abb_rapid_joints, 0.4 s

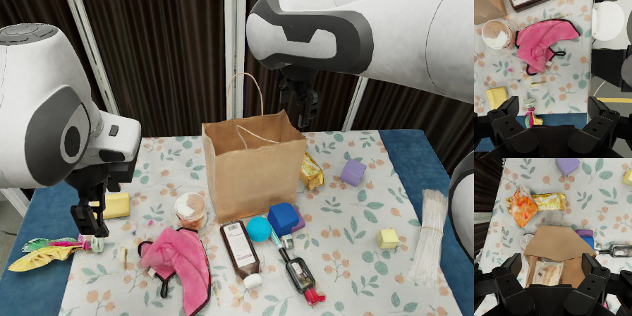R joints 13 8 2 -107 -2 116 39, 577 -92 291, 1 -2 -100, -92 -39 0, 75. L joints 0 -40 1 -154 0 112 45, 325 253 290, -3 0 -100, -100 -1 3, 85. Camera -9 29 818, 65 0 -76, 0 -100 0
T_ROB_R: MoveAbsJ [13.5,8.2,2.0,-107.3,-2.0,115.7,39.1], vmax, fine, tool0;
T_ROB_R: g_MoveTo 74.9;
T_ROB_L: MoveAbsJ [-0.4,-39.8,0.9,-153.9,0.4,112.3,44.9], vmax, fine, tool0;
T_ROB_L: g_MoveTo 85.0;

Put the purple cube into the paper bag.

T_ROB_R: MoveAbsJ [4.0,12.0,-2.0,-113.4,0.3,125.4,2.5], vmax, fine, tool0;
T_ROB_R: g_MoveTo 75.0;
